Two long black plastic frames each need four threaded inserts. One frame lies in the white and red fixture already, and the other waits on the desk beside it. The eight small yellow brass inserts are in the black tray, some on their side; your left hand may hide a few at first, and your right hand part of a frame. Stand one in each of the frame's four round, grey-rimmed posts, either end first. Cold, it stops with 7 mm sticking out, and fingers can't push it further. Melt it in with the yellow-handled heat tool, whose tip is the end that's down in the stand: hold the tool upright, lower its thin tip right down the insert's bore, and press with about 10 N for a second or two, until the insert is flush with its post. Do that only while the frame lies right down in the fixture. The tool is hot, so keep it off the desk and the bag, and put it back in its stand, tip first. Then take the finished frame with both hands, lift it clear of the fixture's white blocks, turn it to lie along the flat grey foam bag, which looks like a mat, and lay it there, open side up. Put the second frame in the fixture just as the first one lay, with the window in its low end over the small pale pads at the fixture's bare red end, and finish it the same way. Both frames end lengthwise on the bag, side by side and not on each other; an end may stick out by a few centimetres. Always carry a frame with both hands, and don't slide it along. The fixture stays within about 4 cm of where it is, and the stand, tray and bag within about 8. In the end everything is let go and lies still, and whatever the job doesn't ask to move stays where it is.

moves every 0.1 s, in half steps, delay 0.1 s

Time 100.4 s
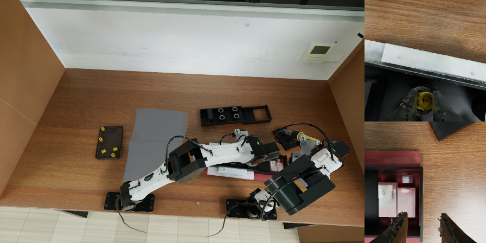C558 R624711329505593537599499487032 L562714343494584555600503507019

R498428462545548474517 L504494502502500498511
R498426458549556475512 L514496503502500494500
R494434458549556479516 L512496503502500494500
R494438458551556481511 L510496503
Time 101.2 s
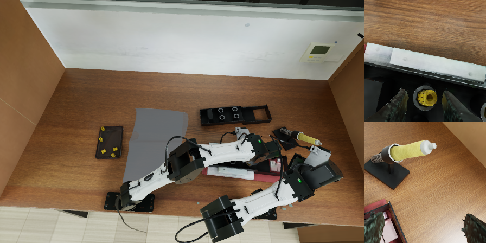C558 R624681319564547561574483435077 L563707344495583556600502507034

R511448445553564485516 L502478500500500498500
R513446441555566485511 L492494496498500504500
R515472451538550494506 L462496502496492504500
R518498459522538503500 L434494507494482500500
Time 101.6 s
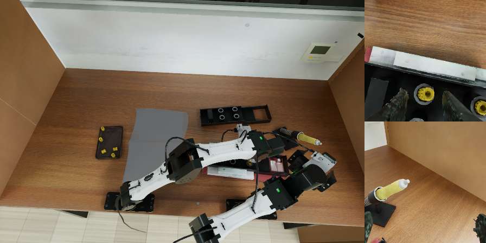C558 R624669313583522552554494416093 L561705343493583555600503507034

R516518471510526507500 L387500514492468498500
R511516481504516504500 L361506517490456493500
R509514485502512502500 L345516514488450493500
R507514488502510502500 L344522510485450491500
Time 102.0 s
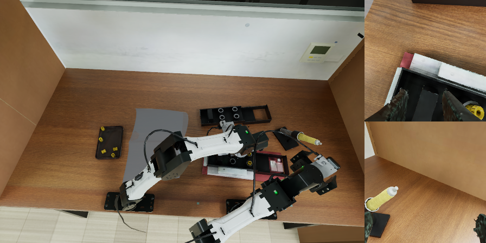C558 R626670311586522546548498412093 L539703348483585551597504525034

R505512490502506502500 L346528508485450491500
R502506494 L346528506485450491500
L346528504485450489500
L348528504485450489500
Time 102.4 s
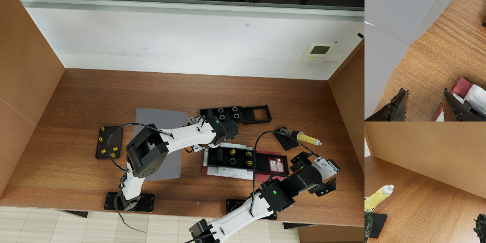C558 R626671310587522544546500411093 L512705351474588541587503549034

L350528504485452489500
L350530504485452489500
L350532502487454487500
L352532502487456487500
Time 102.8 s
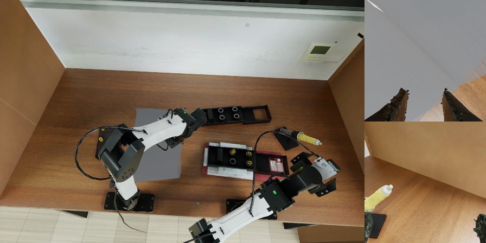C558 R626671310587522544545500411093 L484707355469591530568499573034

L354530500487460487500
L356532502485462487500
L358526507489464487500
L361522515493466484500
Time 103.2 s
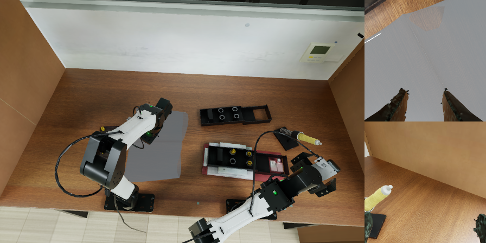C558 R626671310587522544545500411093 L460708358468593520547497588034

L359514523497468484500
L357510528499470484500
L357514528499470484500
L357520532499470482500
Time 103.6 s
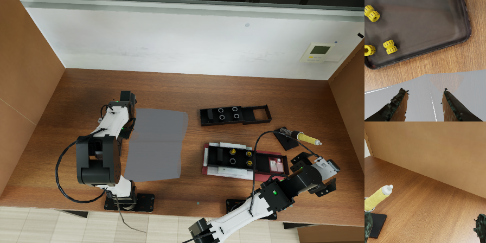C558 R626671310587522544545500411093 L428708363469594514519492598034

L364544511493470480500
L374560497491470476500
L416572498493480478500
L450574511497490484500
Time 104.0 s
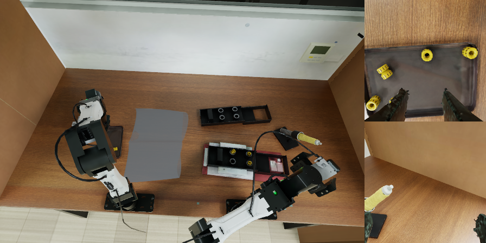C558 R626671310587522544545500411093 L406713362473596505499495600034

L487554515499498488500
L503534512499502490500
L504522508499500490500
L504520508500500492500
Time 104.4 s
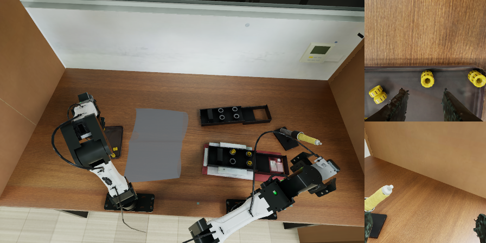C558 R626671310587522544545500411093 L402719363476597504496495600034

L504520508500500492500
L504520508500500492500
L504516508500500494500
L502506506
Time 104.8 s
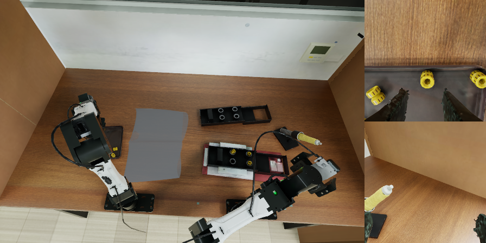C558 R626671310587522544545500411093 L402721363478598503496496600034

L500502506
hold
hold
hold
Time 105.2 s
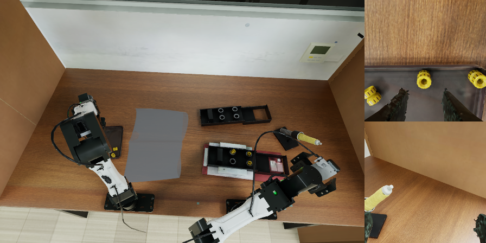C558 R626671310587522544545500411093 L403721364479598504496495600034

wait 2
L498516498496500500500
L496532498492500500500
L496542496490500499500
L496538496490500499500
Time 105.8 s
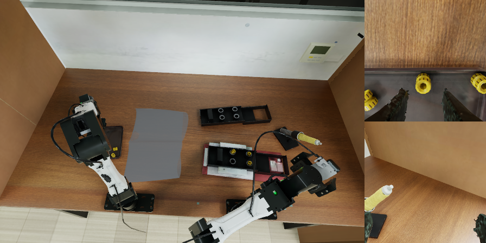C558 R626671310587522544545500411093 L403726364481598501496498600034

L496520496
L496506498
L496500498500500504466
L496498498500500504466
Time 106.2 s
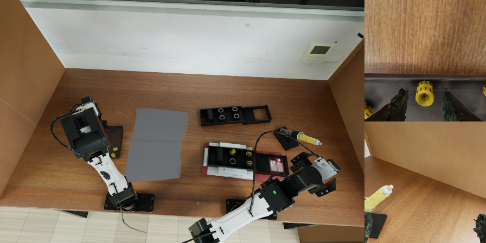C558 R626671310587522544545500411093 L402729364482598499496500600014

L496498496498500502487
L498500494498500502487
L498498494498500502487
L498500494
L498500494
L498500494
L500500494
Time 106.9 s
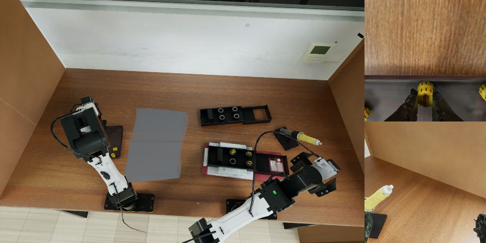C558 R626671310587522544545500411093 L402729364481598499496500600014

L496470504500500502490
L493438510504500504490
L493432512506500504490
L497436510508500504490
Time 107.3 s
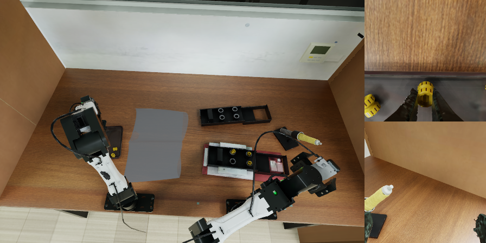C558 R626671310587522544545500411093 L402725363481598497496503600014

L534448500506518500490
L568456494504536500490
L615460486504562498490
L653470476500580494490
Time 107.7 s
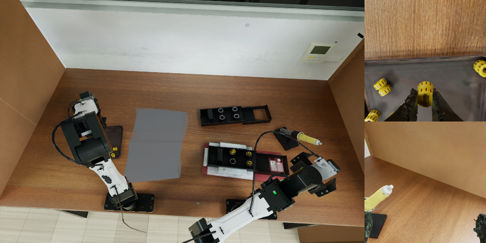C558 R626671310587522544545500411093 L409717361479598501510501600014

L669478469498588492490
L671482469498592492490
L673482469498592492490
L673480469497592490490
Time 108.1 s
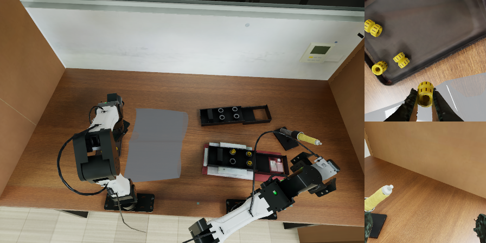C558 R626671310587522544545500411093 L437713356482598509556503583015

L675472475499590490490
L677468481503588490490
L679466479503588490490
L681460478503586490490
